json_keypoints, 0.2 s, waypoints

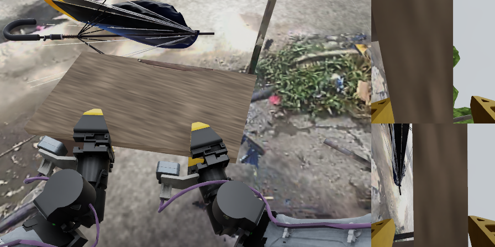R 300 -8 207, 95 32 4, -3 -6 100, 64. L 316 187 231, 100 6 4, -3 -12 99, 64. Camera 3 -1 704, 55 2 -83, 1 -100 -2
{"right": {"points": [186.7, -47.0, 201.7, 301.3, -6.0, 164.8, 299.1, -10.9, 249.1]}, "left": {"points": [196.3, 179.4, 226.5, 314.6, 181.9, 273.2, 317.3, 192.0, 189.4]}}

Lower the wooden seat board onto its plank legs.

{"right": {"points": [185.6, -48.6, 200.6, 300.5, -7.2, 164.6, 298.1, -14.1, 249.2]}, "left": {"points": [197.1, 183.8, 225.8, 315.2, 197.0, 271.8, 316.4, 205.9, 186.9]}}
